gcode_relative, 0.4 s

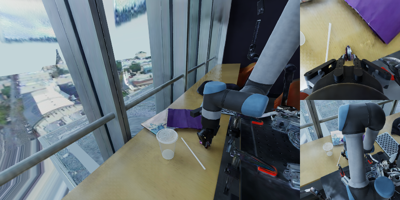R 458 16 35, 0 0 -100, -44 -90 0, 26. Camera 393 509 481, 58 -71 -40, -79 -60 -10

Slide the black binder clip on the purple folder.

G91 G1 X-0.3 Y-0.1 Z0.3 A0.0 B0.0 C0.0 S68.3
